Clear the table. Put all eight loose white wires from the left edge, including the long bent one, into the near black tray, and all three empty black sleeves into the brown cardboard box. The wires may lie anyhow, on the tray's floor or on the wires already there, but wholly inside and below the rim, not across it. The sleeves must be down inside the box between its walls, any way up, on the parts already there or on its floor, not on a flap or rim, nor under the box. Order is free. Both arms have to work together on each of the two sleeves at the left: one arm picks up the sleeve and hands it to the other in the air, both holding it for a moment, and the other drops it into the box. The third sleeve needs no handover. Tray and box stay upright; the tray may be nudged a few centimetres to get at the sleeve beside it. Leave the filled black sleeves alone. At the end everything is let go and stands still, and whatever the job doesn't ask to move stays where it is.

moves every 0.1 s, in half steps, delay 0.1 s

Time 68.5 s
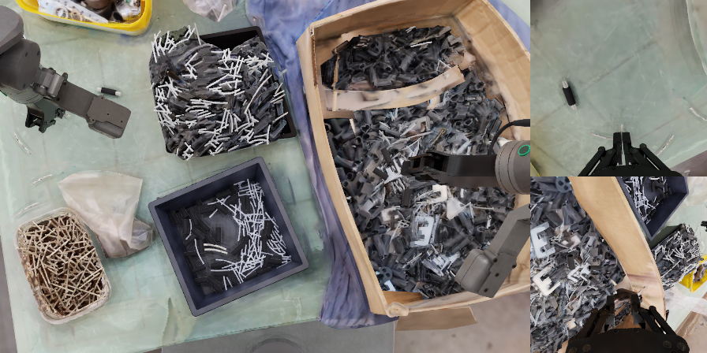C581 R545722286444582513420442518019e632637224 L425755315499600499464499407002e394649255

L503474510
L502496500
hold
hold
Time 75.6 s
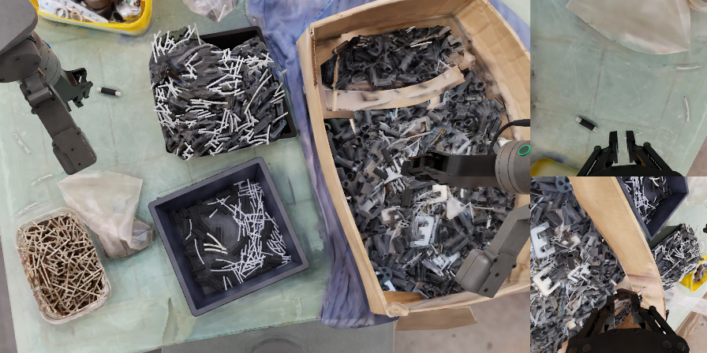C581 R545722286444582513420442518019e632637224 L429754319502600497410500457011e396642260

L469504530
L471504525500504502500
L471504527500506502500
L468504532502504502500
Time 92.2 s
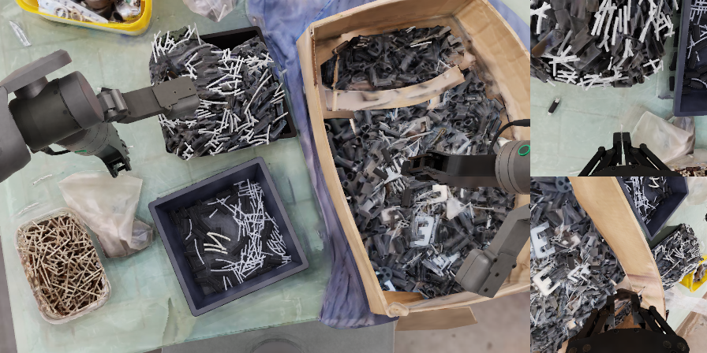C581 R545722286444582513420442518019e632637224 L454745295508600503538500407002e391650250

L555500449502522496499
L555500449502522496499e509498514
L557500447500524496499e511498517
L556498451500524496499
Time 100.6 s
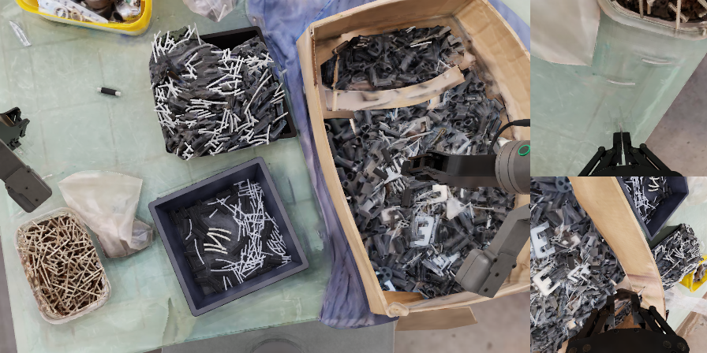C581 R545722286444582513420442518019e632637224 L409755303499600499424498435002e387637248

L506476508e491500484
L504496500e498508492
hold
hold
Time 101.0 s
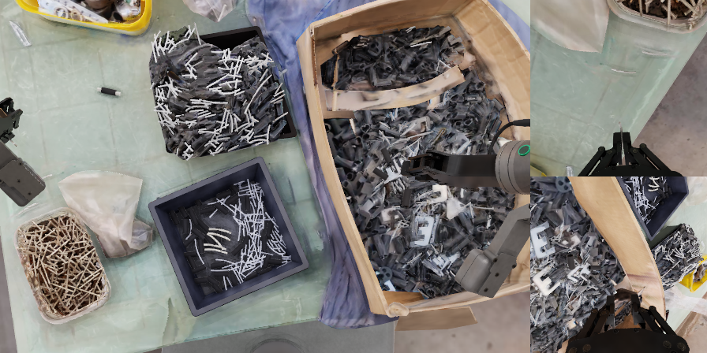C581 R545722286444582513420442518019e632637224 L409752304500600500424500435002e385635245

hold
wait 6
L512478493
L523456489
L547462486
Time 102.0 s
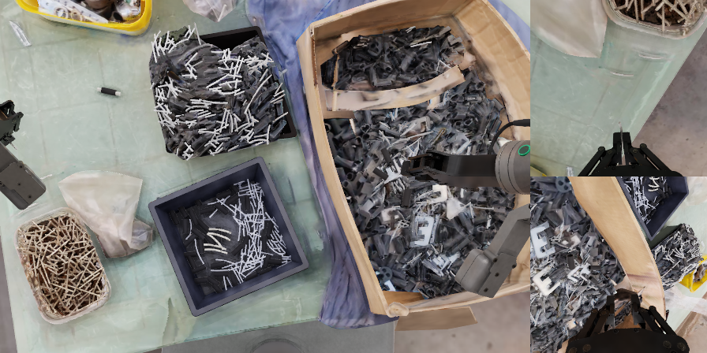C581 R545722286444582513420442518019e632637224 L411748302499600499423499436002e384634244

L563482481
L571496472
L571498472
L572500468498492496499
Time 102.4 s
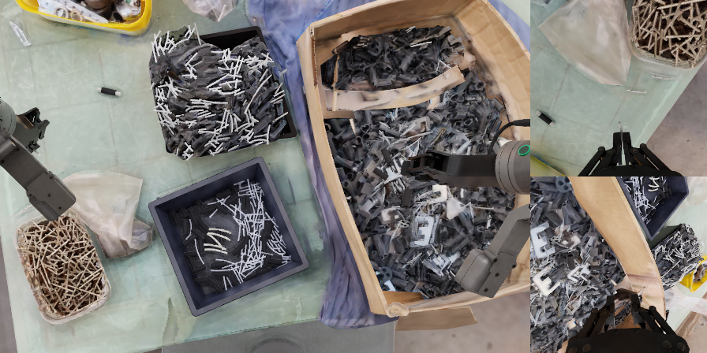C581 R545722286444582513420442518019e632637224 L423745298499600500424500435002e384634243

L572500468496482496499
L571500470496476496499
L573500470496474494499e509520516
L570502468494474492499e509522514
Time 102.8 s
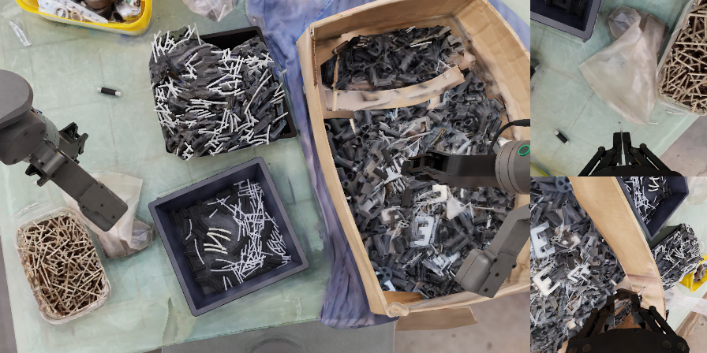C581 R545722286444582513420442518019e632637224 L437745292502600498436500423002e386636247

L572502468494472492499
L571500470496472494499
L573500470498472492499
L571500470498472492499
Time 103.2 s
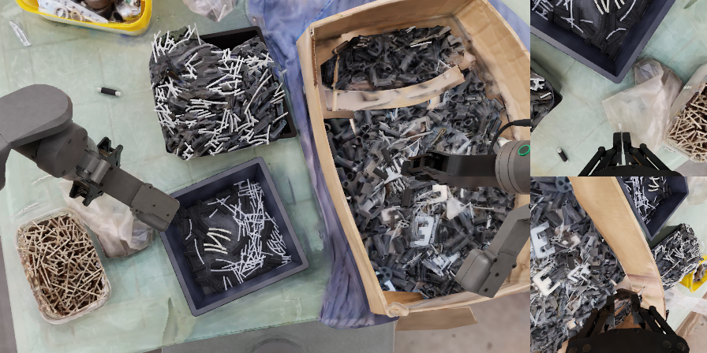C581 R545722286444582513420442518019e632637224 L451745286508600496454500411002e388640250

L571500470496472492499
L571500470498472492499
L571502470498472492499
L570502466498478494499
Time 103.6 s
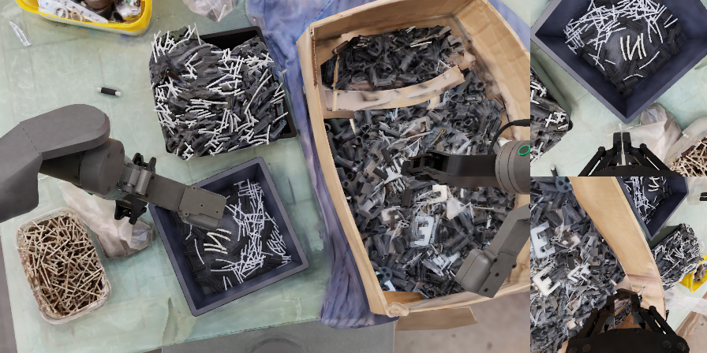C581 R545722286444582513420442518019e632637224 L465745280514599496474500403002e391645253

L570500468498482494499
L570506468500490496499e529550517
L567516471e537554520
L553540475
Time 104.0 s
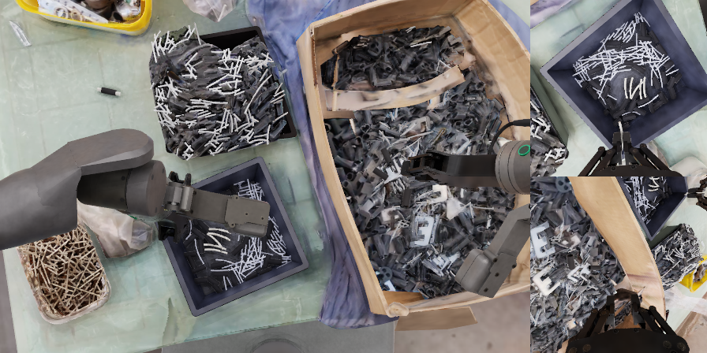C581 R545722286444582513420442518019e632637224 L478747275517599498482501402002e396653256

L535558484
L518566493
L512564493
L504538496
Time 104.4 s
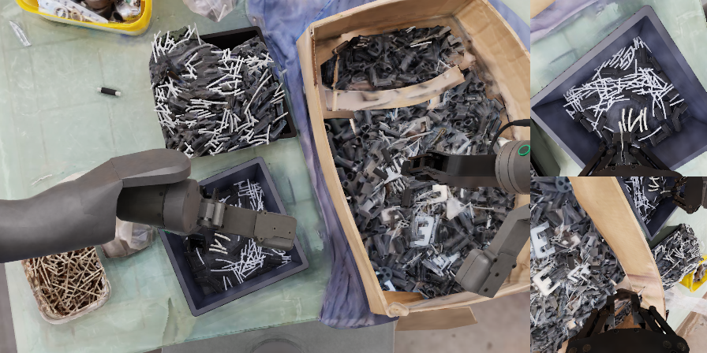C581 R545722286444582513420442518019e632637224 L484758273517598497482501402002e401660258

L500514498498500500514
L500502502500500500509
L500502502500500502506
hold
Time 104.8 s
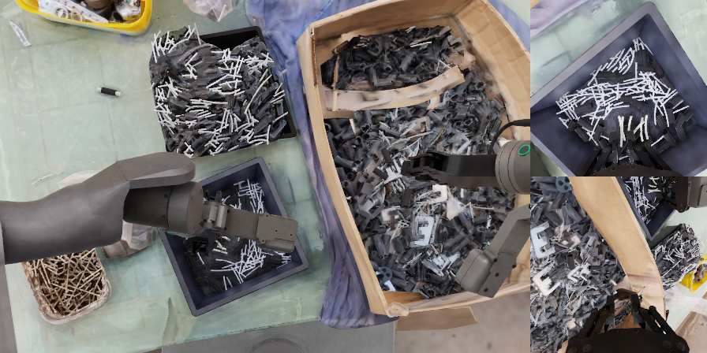C581 R545722286444582513420442518019e632637224 L484760272517598497482500402011e402662258

hold
hold
L494482500
L492464502
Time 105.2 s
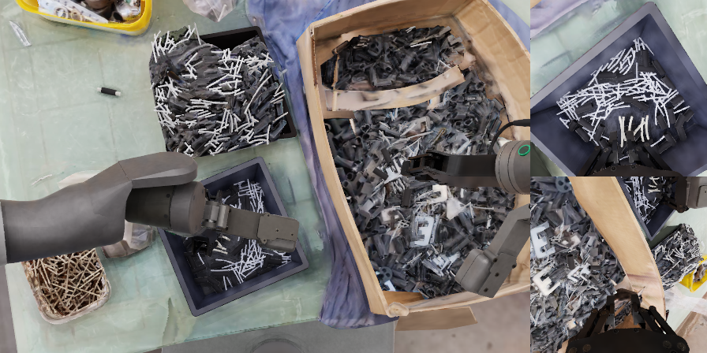C581 R545722286444582513420442518019e632637224 L483759272516599497482500402011e402661258

L492444502
L492432504
L496456504
L500484504
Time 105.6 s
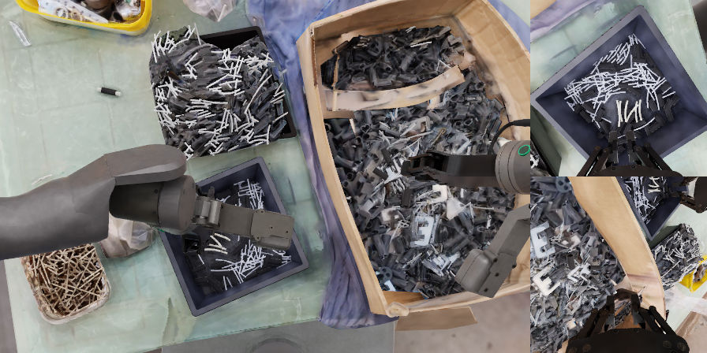C581 R545722286444582513420442518019e632637224 L482749273517599497482500402011e399656258

hold
hold
L478488505500492500500
L455478512500484502500
L437482521502480506500
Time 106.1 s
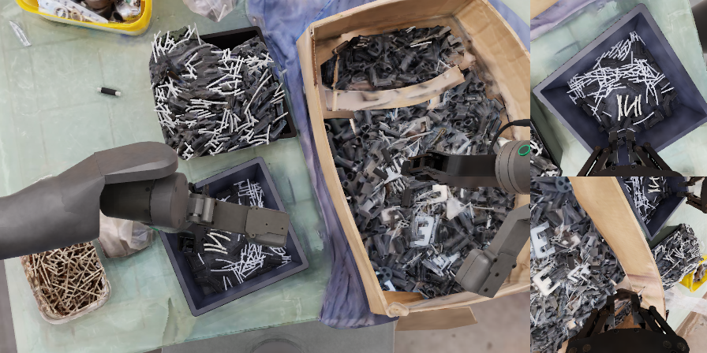C581 R545722286444582513420442518019e632637224 L477747274516599497487499401011e396654255

L435490521502482506500
L431496522500482504500
L431498522500480504500
L429500524500480506500
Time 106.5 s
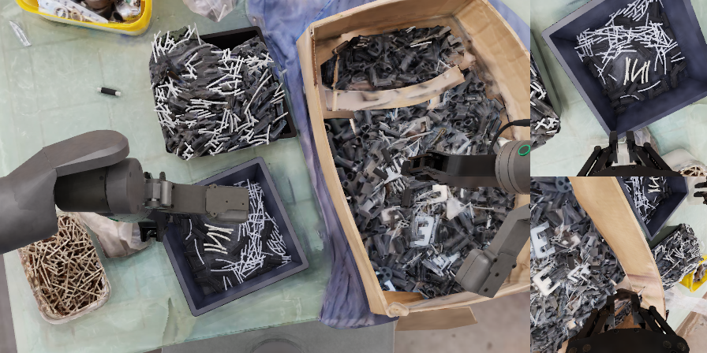C581 R545722286444582513420442518019e632637224 L464745278513599499500499400011e389649248

L429500524500480506500
L429500522500480504500
L429500522500480504500
L427500522500480506500
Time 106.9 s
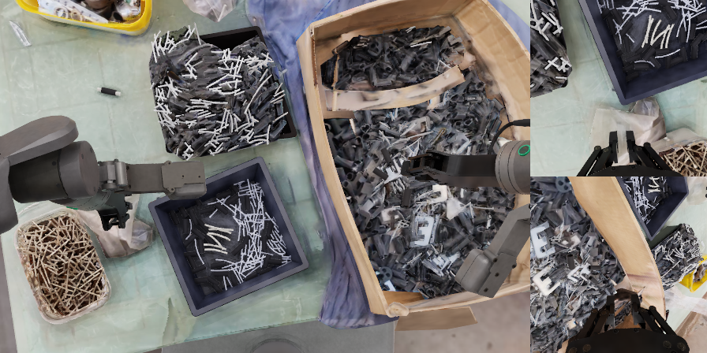C581 R545722286444582513420442518019e632637224 L449745282509600501514500401011e385645242

L427500522500480506500
L429500524500480504500
L429500522498480504500
L427502522498480504500
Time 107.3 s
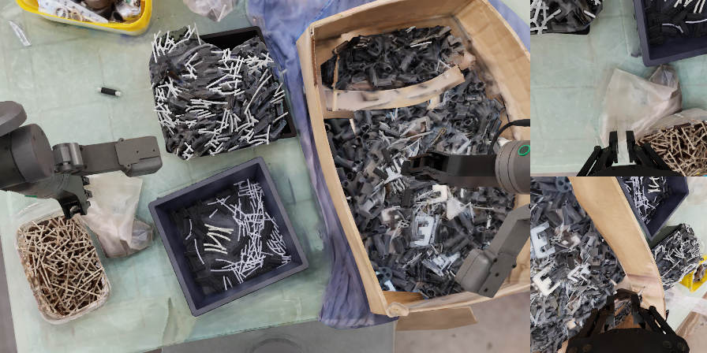C581 R545722286444582513420442518019e632637224 L435746285506600501527499404011e382642236

L429504524500480504500
L457502514500488504500
L465510512500490504500
L463516512498488502500
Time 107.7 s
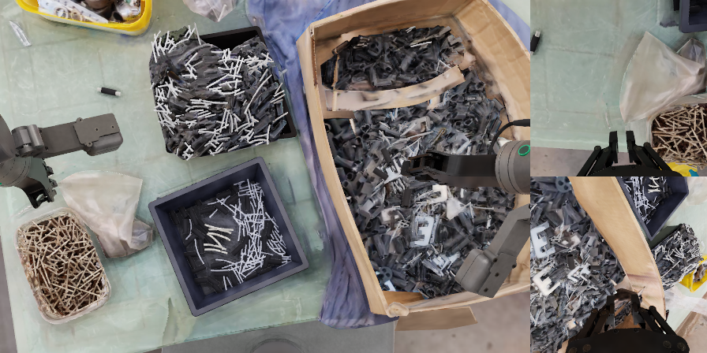C581 R545722286444582513420442518019e632637224 L425746288503600501537500407011e381641234

L459518512498488502500
L476512507500492502500
L490516505500494502500
L492522502500494502500
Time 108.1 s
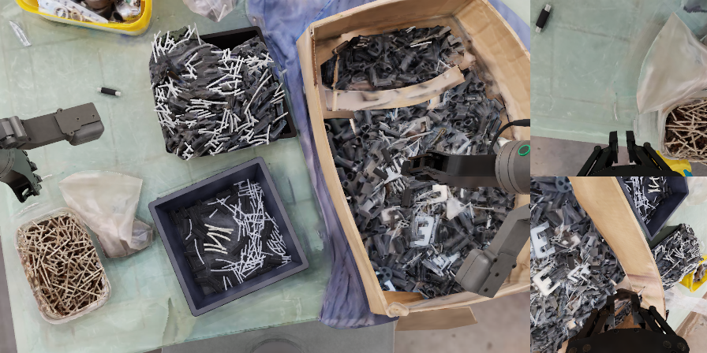C581 R545722286444582513420442518019e632637224 L420749290502600501543500410011e381641234

L492522502
L494518500498496502500
L496516502498496500500
L496516502500496500500
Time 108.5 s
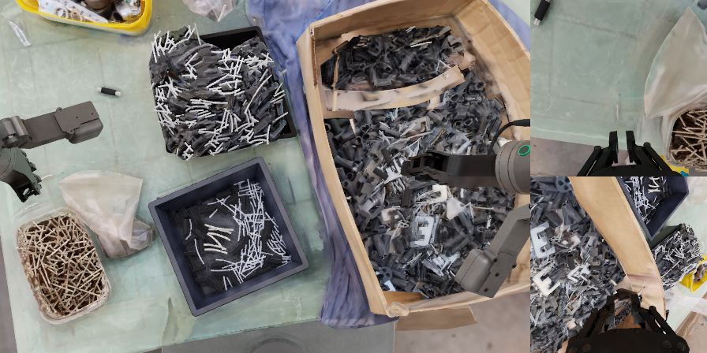C581 R545722286444582513420442518019e632637224 L418753290501600500546499411011e382643235

L494516502500494502500
L498514502
L498508502
L500504502
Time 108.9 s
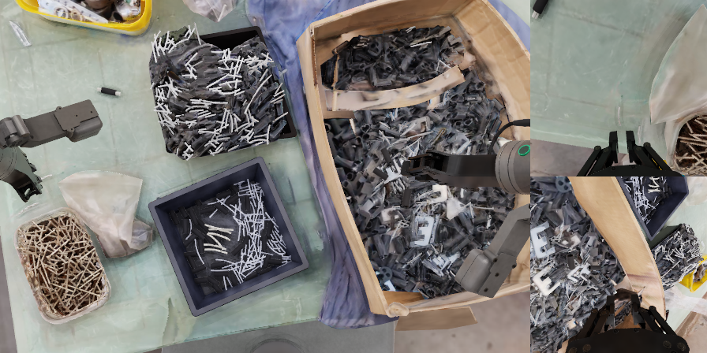C581 R545722286444582513420442518019e632637224 L418755290500600499548500412011e382644236

hold
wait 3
L500530500
L498558500
L498552492
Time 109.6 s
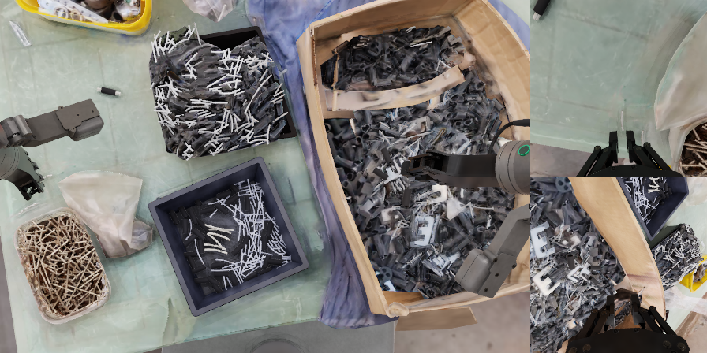C581 R545722286444582513420442518019e632637224 L418761291500600501548500412011e383646238

L498532492
L498518498
L500514498
L500506498500502500489
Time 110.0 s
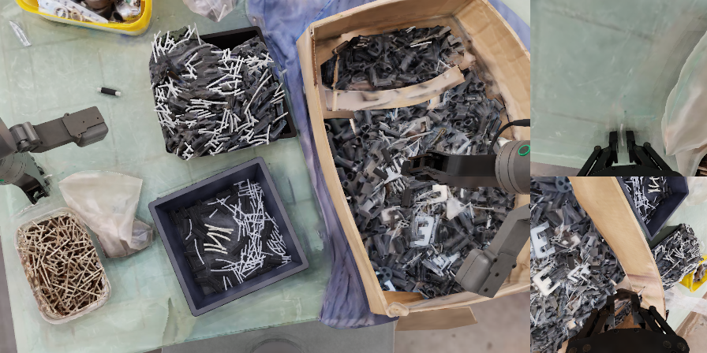C581 R545722286444582513420442518019e632637224 L417765291500600500549500413010e385648239

L500504496500502500490
L500504496
L500502496
L500502496
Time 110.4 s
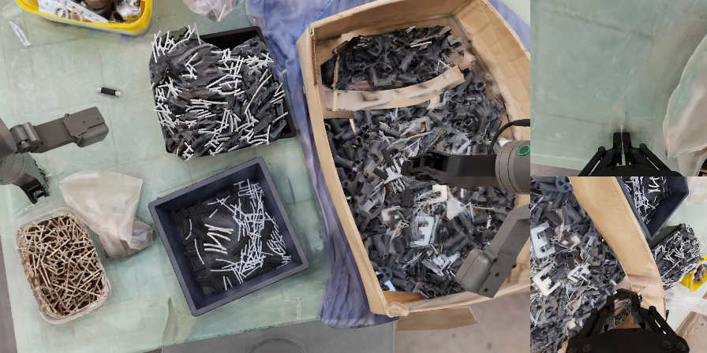C581 R545722286444582513420442518019e632637224 L417765291500600500548500412002e384648239

L500502496
L500488496
L500472496
L498434502
L498406506
L501432512
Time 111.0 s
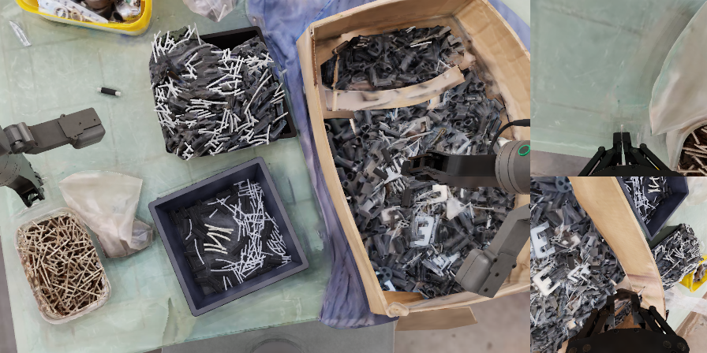C581 R545722286444582513420442518019e632637224 L417755289500600499548499412002e383645237

L503474510
L500496504
L500496502
L500496502
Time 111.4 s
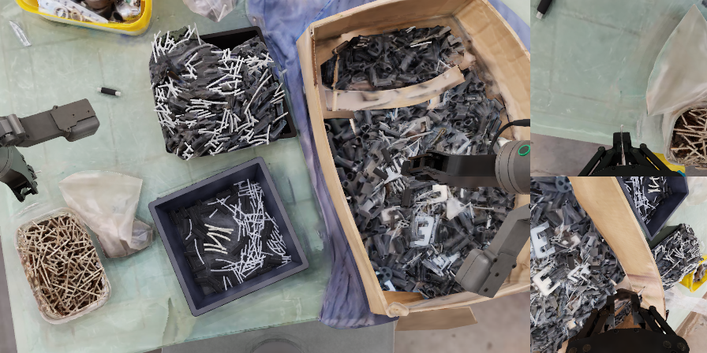C581 R545722286444582513420442518019e632637224 L418752290500600500548500412002e382642235

L498496504
L498498502
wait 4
L512478501
L524454503
L552462505
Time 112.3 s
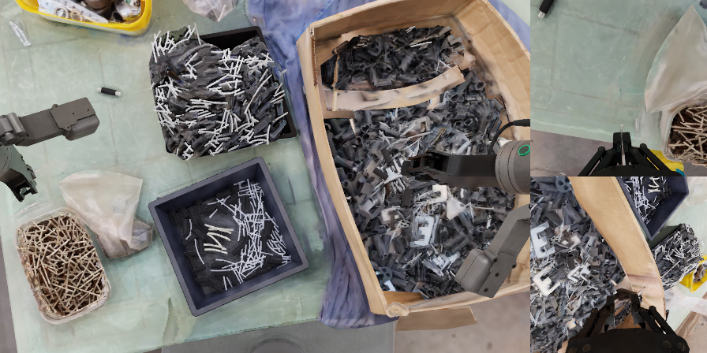C581 R545722286444582513420442518019e632637224 L419748290500600499548500412002e382642236

L566482507
L580496504
L578500504
L580502502502518496499
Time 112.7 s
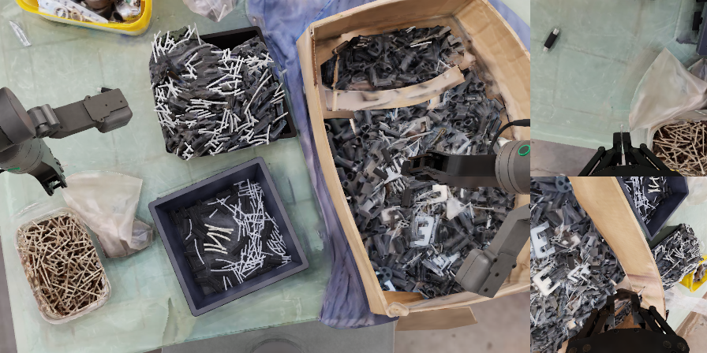C581 R545722286444582513420442518019e632637224 L433745292499600500548500413002e384644240

L578502502502532492499
L578502498501536490499
L576500502502536492499
L578500500502538492499
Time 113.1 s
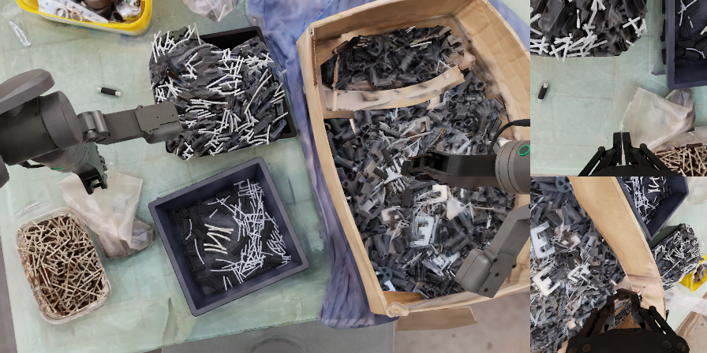C581 R545722286444582513420442518019e632637224 L448745292505600501527500404002e388647247

L578498500502538492499
L575500486500538492499
L573500476500538492499
L564500461498538492499
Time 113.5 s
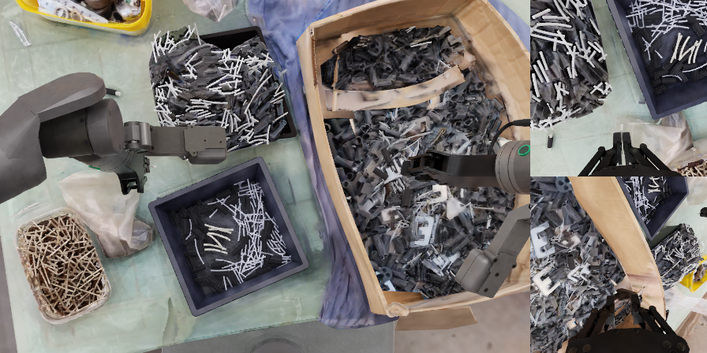C581 R545722286444582513420442518019e632637224 L462745291511599500501500400002e393647254

L560500453497538490499
L557500447498536492499
L557500447498534492499
L557508447498520496499
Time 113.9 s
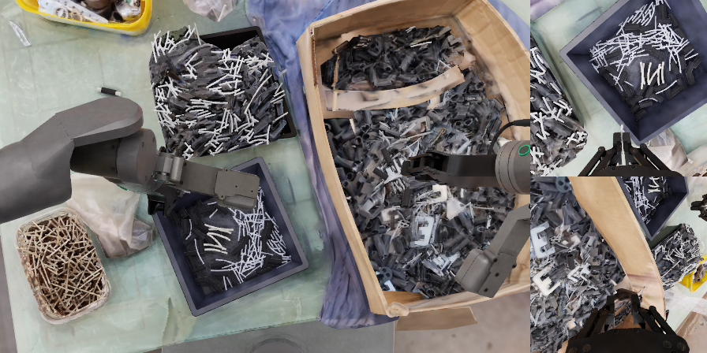C581 R545722286444582513420442518019e632637224 L474745282516599496476500403002e396649258

L554516451498506498499
L544540460
L531558474
L515566485
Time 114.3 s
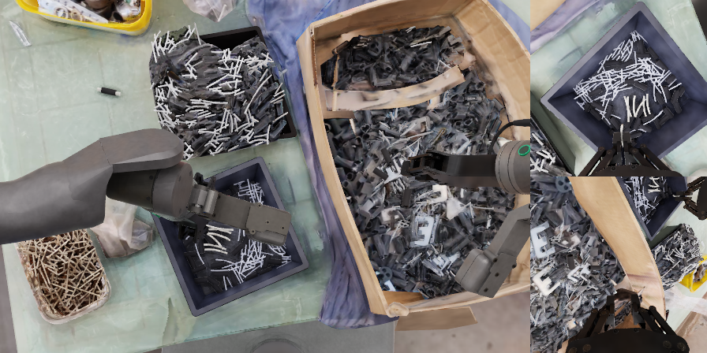C581 R545722286444582513420442518019e632637224 L483752275517598496473500404002e401654261

L511564489
L506538494
L502514494500500502514
L500502498500500500507
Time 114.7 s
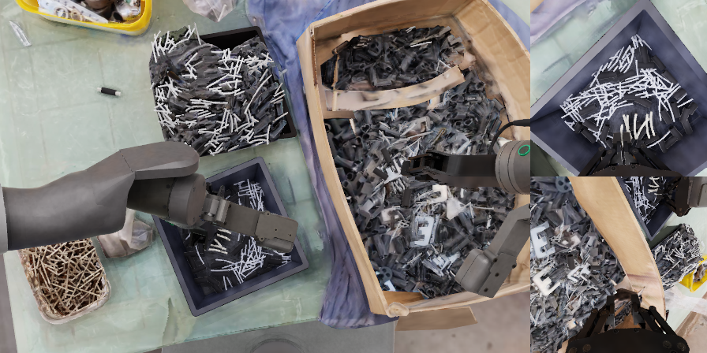C581 R545722286444582513420442518019e632637224 L484760274517599495474500404004e404659261

hold
hold
hold
hold
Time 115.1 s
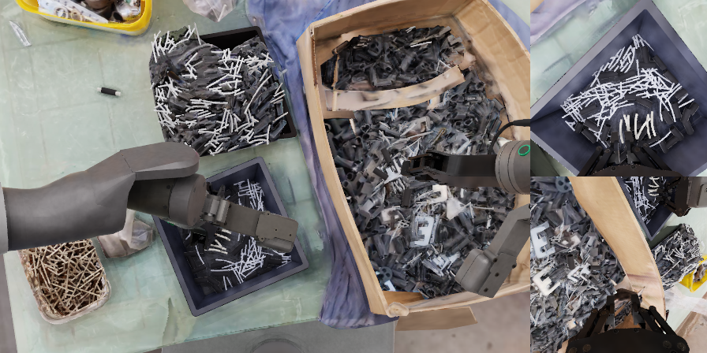C581 R545722286444582513420442518019e632637224 L484760274517598495473500404007e403658261

hold
L498482500
L494464500
L490444507
L490432508
L494454508
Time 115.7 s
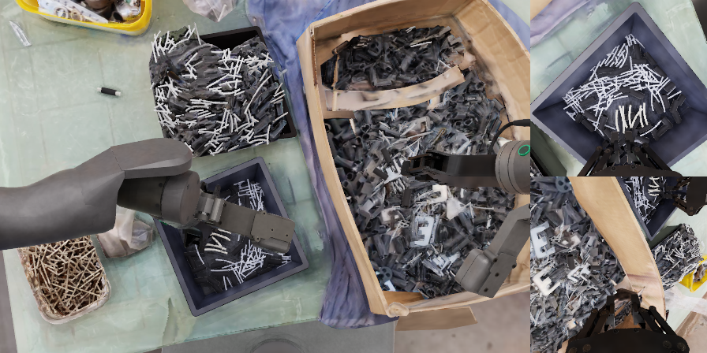C581 R545722286444582513420442518019e632637224 L482751274517598494473499404007e401655261

L500482506
hold
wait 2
L476488503500508500500
L454478504500518500500
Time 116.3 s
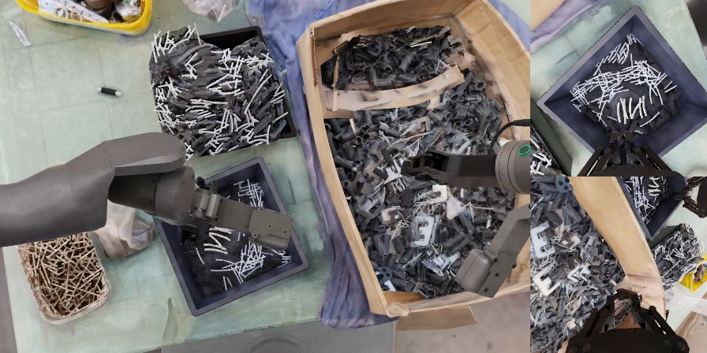C581 R545722286444582513420442518019e632637224 L481748274517598494471499404007e398651259

L434484509502520502500
L430492508502520502500
L424498508500520502500
L424498508500520500500
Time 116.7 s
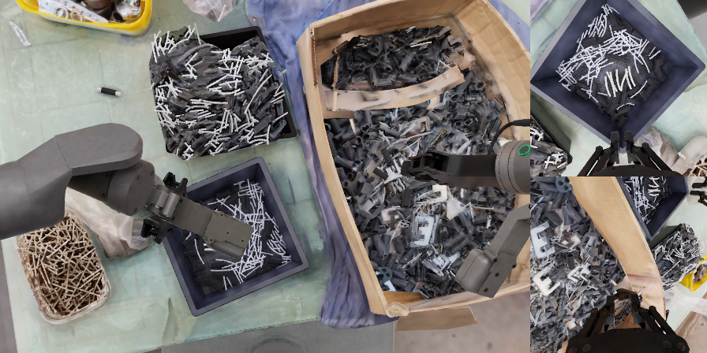C581 R545722286444582513420442518019e632637224 L468745275516598492456500410007e392644254

L424500510502518500500
L424502508500518502500
L424502508500520502500
L424500510500520502500e475490451
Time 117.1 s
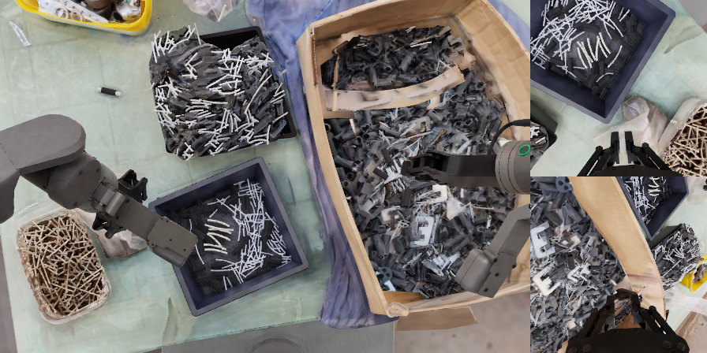C581 R545722286444582513420442518019e632637224 L453745276514598490443500418007e386639245

L422500508500518500500e477492451
L426502508500518500500
L422502508500520502500
L424500508502520502500
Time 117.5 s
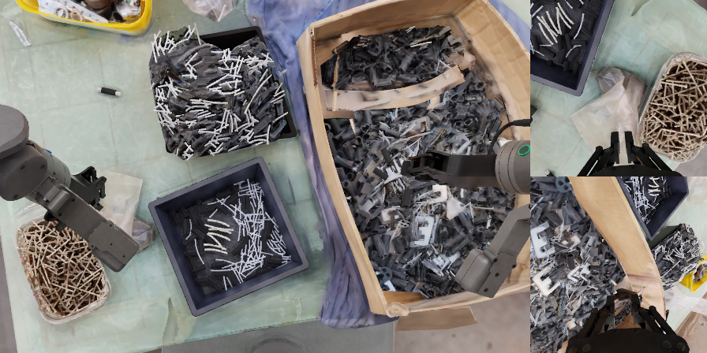C581 R545722286444582513420442518019e632637224 L439745277513598487430500428007e382637237

L422500508502518500500
L426500506500518500500
L452502506500510502500
L460504506500508502500
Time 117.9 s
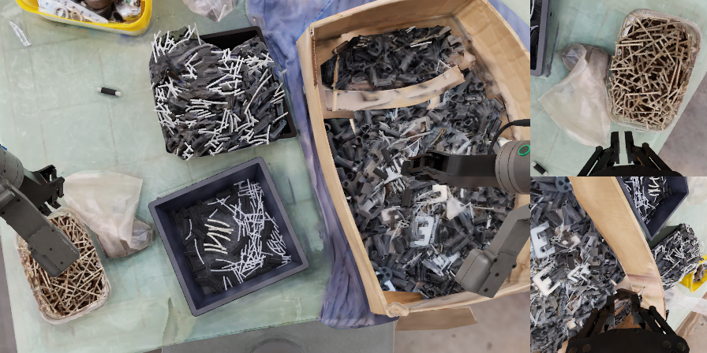C581 R545722286444582513420442518019e632637224 L426745278511599487423500437007e380635232

L458504504500512500500
L454506504500510500500
L470504504500506500500
L478510501500506500500
